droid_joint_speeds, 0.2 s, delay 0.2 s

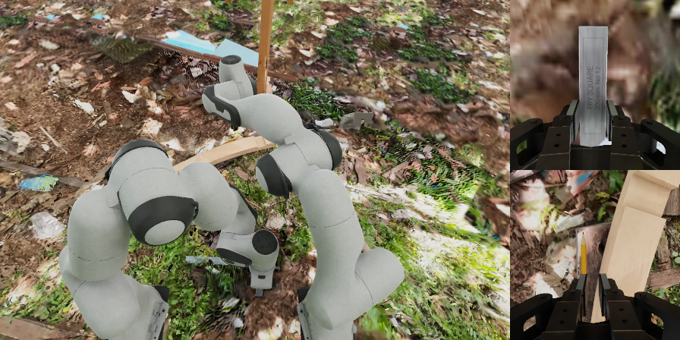R joints 30 49 -7 -68 6 117 31, 686 20 180, 0 0 -100, -81 -59 0, 12. L joints -49 24 -16 -148 39 169 35, 122 -91 26, 0 0 -100, 4 100 0, 24. Camera -160 -46 1140, 55 -2 -84, 0 -100 2

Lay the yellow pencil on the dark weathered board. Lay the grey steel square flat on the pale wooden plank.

[0.00, -0.19, -0.01, -0.21, -0.01, 0.02, -0.02, 0.86, 0.00, 0.00, 0.00, 0.00, 0.00, 0.00, 0.00, 1.00]
